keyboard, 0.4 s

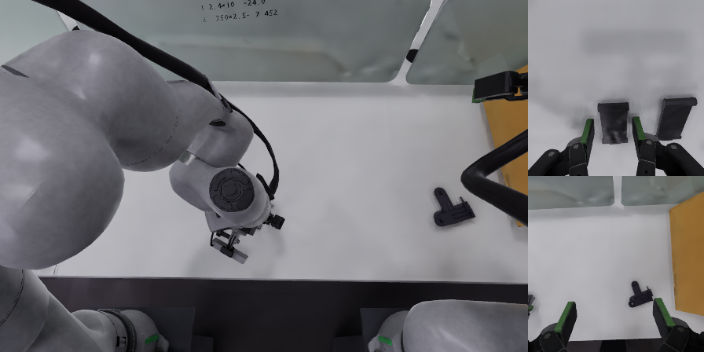R 369 445 347, 0 88 48, 100 1 -2, 90. L -18 833 290, 11 97 22, -89 0 46, 50. Camera 849, -1 90 43, 100 1 0

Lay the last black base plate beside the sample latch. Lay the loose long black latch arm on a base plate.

L> a1 r16 w1
